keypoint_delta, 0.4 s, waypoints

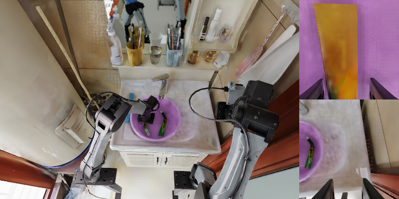R 282 523 314, 8 79 61, 99 -1 -12, 31. L -22 940 483, 7 98 18, 97 -3 -23, 50. Camera 873, -1 82 57, 100 1 0

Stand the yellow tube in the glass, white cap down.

R500500500496500501504500499 L499501499485500503515499496
